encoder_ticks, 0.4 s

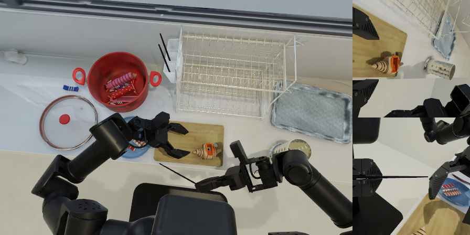R joints -11 -67 27 -132 -115 64 3, 160 -51 125, -32 80 -51, 48 -33 -81, 5. L joints -15 45 -25 -132 31 59 -47, 323 11 104, 2 -80 -60, -96 -18 21, 83. Camera 147 35 1019, 29 4 -96, 13 -99 0
1927,1281,2356,541,745,2772,2081,5,1881,2557,1764,543,2403,2724,1514,83

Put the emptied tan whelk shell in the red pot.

1927,1281,2356,541,745,2772,2081,0,1877,2525,1723,546,2393,2727,1528,84
